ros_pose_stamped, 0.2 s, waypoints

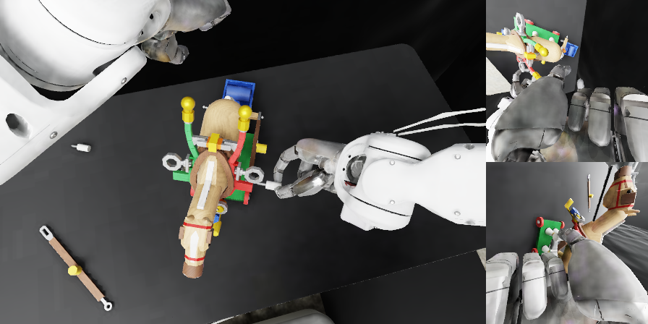R 401 -57 170, -20 62 -76, -80 34 49, 12, tips -37 -90 190, -35 -108 191, -18 -80 94, 2 -81 88, 23 -81 82. L 572 40 386, 41 12 -90, 63 -75 19, 32, tips -41 80 195, -40 120 196, -17 77 97, 3 78 91, 24 78 85. Camera 265 36 727, 33 -7 -94, -21 -98 0
right_pose: {position: {x: 0.4006, y: -0.0565, z: 0.1700}, orientation: {x: -0.461, y: 0.816, z: 0.340, w: 0.072}}
right_gripper: {position: 0.0119}
right_thumb: {thumb_x: -0.0365, thumb_y: -0.0902, thumb_z: 0.1904}
right_index: {index_x: -0.0348, index_y: -0.1080, index_z: 0.1911}
right_middle: {middle_x: -0.0183, middle_y: -0.0797, middle_z: 0.0939}
right_ring: {ring_x: 0.0018, ring_y: -0.0806, ring_z: 0.0878}
right_little: {little_x: 0.0229, little_y: -0.0812, little_z: 0.0818}
left_pose: {position: {x: 0.5716, y: 0.0405, z: 0.3862}, orientation: {x: 0.909, y: 0.354, z: 0.218, w: 0.021}}
left_gripper: {position: 0.0321}
left_thumb: {thumb_x: -0.0410, thumb_y: 0.0797, thumb_z: 0.1947}
left_index: {index_x: -0.0399, index_y: 0.1196, index_z: 0.1956}
left_middle: {middle_x: -0.0172, middle_y: 0.0773, middle_z: 0.0974}
left_ring: {ring_x: 0.0026, ring_y: 0.0776, ring_z: 0.0915}
left_little: {little_x: 0.0241, little_y: 0.0783, little_z: 0.0851}

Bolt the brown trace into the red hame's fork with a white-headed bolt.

right_pose: {position: {x: 0.4019, y: -0.0533, z: 0.1714}, orientation: {x: -0.463, y: 0.815, z: 0.341, w: 0.070}}
right_gripper: {position: 0.0000}
right_little: {little_x: 0.0230, little_y: -0.0811, little_z: 0.0819}
left_pose: {position: {x: 0.5717, y: 0.0404, z: 0.3859}, orientation: {x: 0.909, y: 0.354, z: 0.218, w: 0.021}}
left_gripper: {position: 0.0327}
left_thumb: {thumb_x: -0.0409, thumb_y: 0.0802, thumb_z: 0.1946}
left_index: {index_x: -0.0398, index_y: 0.1192, index_z: 0.1955}
left_little: {little_x: 0.0240, little_y: 0.0784, little_z: 0.0850}
